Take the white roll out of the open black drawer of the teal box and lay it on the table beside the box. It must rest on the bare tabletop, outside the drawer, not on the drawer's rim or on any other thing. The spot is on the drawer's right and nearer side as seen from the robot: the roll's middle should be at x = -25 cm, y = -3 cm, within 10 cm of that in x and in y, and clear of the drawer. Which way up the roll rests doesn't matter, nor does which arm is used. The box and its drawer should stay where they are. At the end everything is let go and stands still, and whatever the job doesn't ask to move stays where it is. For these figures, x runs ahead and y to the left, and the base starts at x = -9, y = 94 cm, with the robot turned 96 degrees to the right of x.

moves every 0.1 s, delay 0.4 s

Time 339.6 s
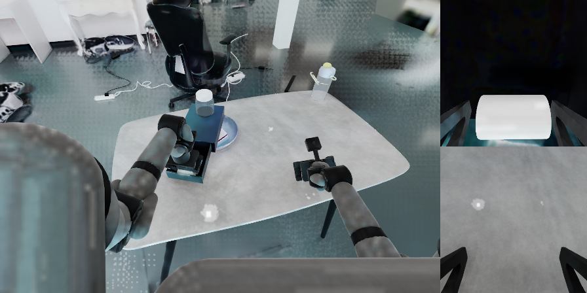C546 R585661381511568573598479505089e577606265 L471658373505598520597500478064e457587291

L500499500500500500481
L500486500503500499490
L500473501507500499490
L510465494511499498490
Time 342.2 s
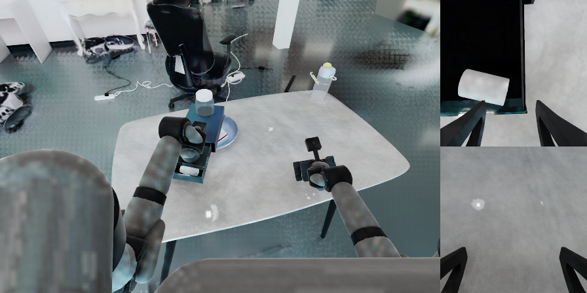C546 R585661381511568573598479505089e577606265 L481645368509593535597500475057e459599278

L496500506496506501500
L493500507497506501500
L494495508499503501500
L495496506499503501500
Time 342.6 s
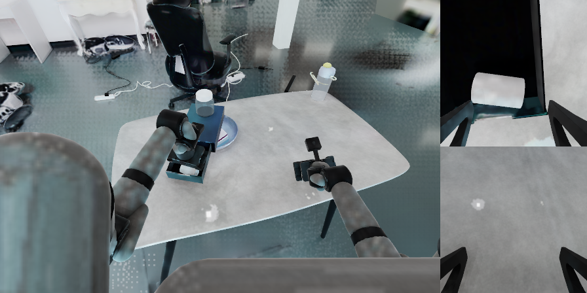C546 R585661381511568573598479505089e577606265 L477647370509596528594501466072e452590285

L496500505498504501500
L493500506497505502500e494473514
L491498507498505502500e495471515
L494493508
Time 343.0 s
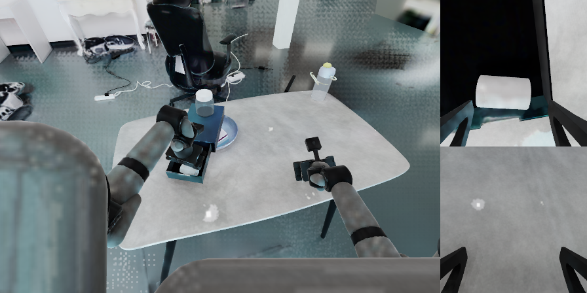C546 R585661381511568573598479505089e577606265 L476648371510597523592500461072e449584289

L498492506
L502496502
L502498501
L502498501
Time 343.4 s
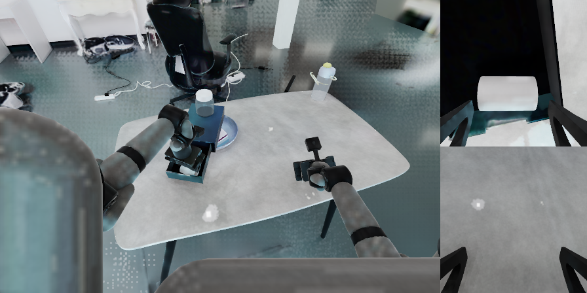C546 R585661381511568573598479505089e577606265 L473651372508598518589501455072e448577292

L502498500
L501497501
L501498501
L501498501
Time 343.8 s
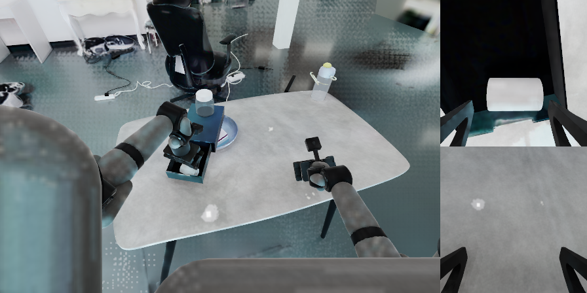C546 R585661381511568573598479505089e577606265 L473650373508598519589501455072e447576293

L500498501
hold
hold
hold
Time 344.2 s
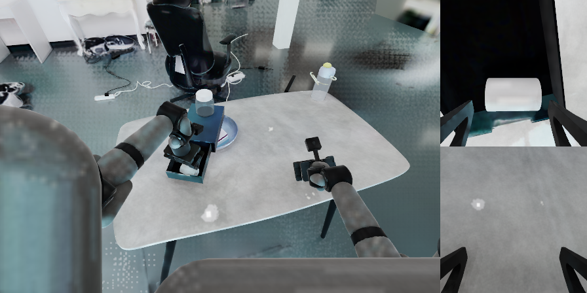C546 R585661381511568573598479505089e577606265 L473649373509598518589500455072e447576293

hold
L500506500
L501511501499499500500
L500514500
L502507501
L502504502
L500506502
L500508501
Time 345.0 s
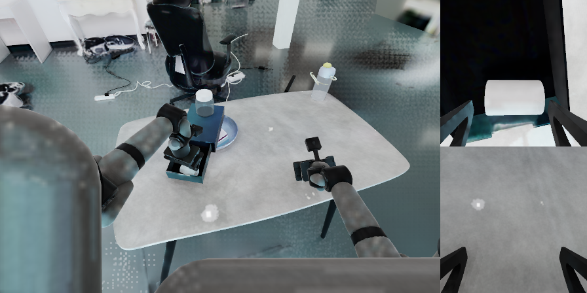C546 R585661381511568573598479505089e577606265 L473652373509598518590499456072e448576294

L501507501
L501507501
L501507501
L501504500
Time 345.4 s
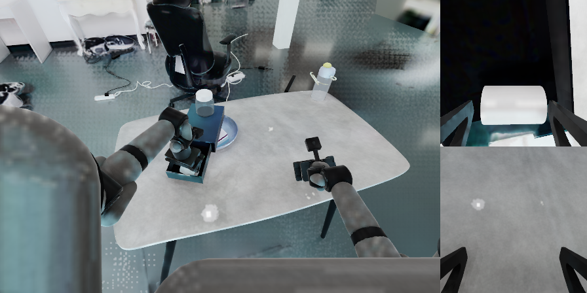C546 R585661381511568573598479505089e577606265 L473655373509598518590499456072e450576294

hold
Le500496502
Le500496502
L498498501
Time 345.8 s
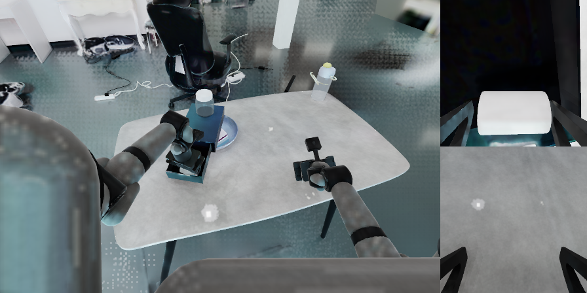C546 R585661381511568573598479505089e577606265 L473657374509598518590499456072e451576295

L496498502
L497499501
L498499501
hold
